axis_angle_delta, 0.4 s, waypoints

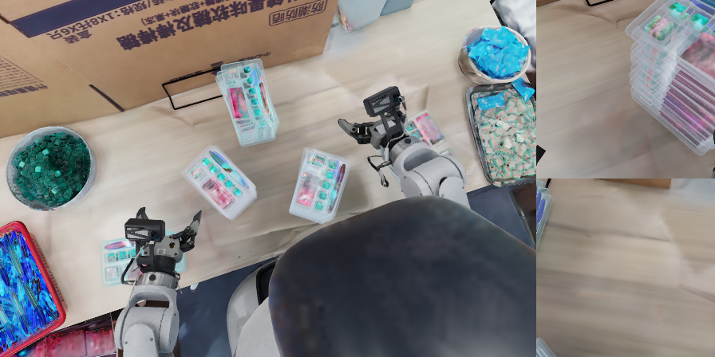R 426 -250 235, 88 14 -45, 16 -99 0, 121. L 332 233 235, 87 -32 -37, -35 -94 -1, 110. Camera 193 54 1024, 18 -6 -98, -31 -95 0

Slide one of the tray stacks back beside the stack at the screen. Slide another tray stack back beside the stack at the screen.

right position: -9.8 2.2 0.1; rotation: 0.71 -0.69 0.16 11.3; gripper: 10.8
left position: -6.4 -7.5 -5.1; rotation: -0.44 -0.66 -0.61 3.9; gripper: 8.6
